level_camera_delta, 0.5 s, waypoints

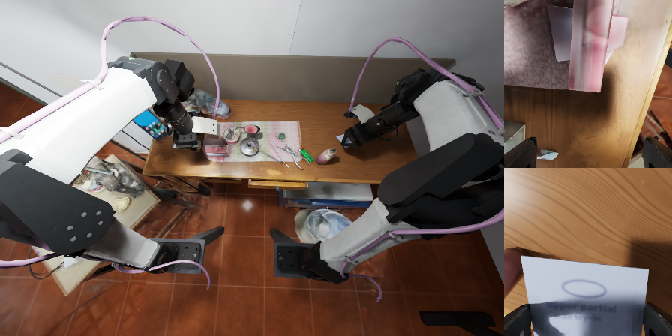R 370 467 264, -7 99 9, 89 2 46, 66. L -196 440 243, 2 100 0, 11 0 -99, 62. Camera 579, 0 95 31, 100 0 0

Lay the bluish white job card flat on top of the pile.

R356473549502484499496 L355498475501465490501
